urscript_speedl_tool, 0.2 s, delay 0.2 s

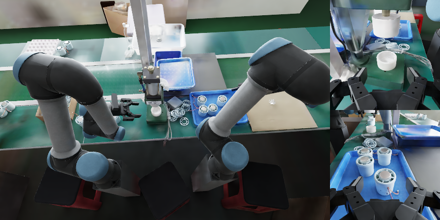R 414 845 594, -91 42 2, 2 0 100, 77. L -168 826 486, 88 43 21, 24 0 -97, 72. Camera 945, -1 86 50, 100 2 0

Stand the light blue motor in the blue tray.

speedl(in_tool([0.001, 0.003, 0.001, 0.00, 0.00, 0.00]), a=5) # right
rq_move(25) # right
speedl(in_tool([0.000, 0.000, 0.000, 0.00, 0.00, 0.00]), a=5) # left
rq_move(38) # left
